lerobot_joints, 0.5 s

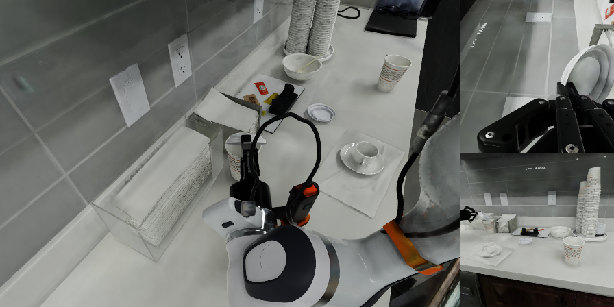R joints 57 36 -1 -108 -90 83 54, 549 321 181, 78 -62 9, 6 -6 -100, 3. Camera 271 601 576, 51 -43 -74, -64 -77 1
{"j1.pos": 56.8, "j2.pos": 35.8, "j3.pos": -0.8, "j4.pos": -107.9, "j5.pos": -89.8, "j6.pos": 83.3, "j7.pos": 54.2, "grip.pos": 4}

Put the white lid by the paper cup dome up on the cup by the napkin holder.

{"j1.pos": 57.6, "j2.pos": 39.7, "j3.pos": -1.4, "j4.pos": -105.7, "j5.pos": -90.7, "j6.pos": 81.1, "j7.pos": 56.2, "grip.pos": 0}
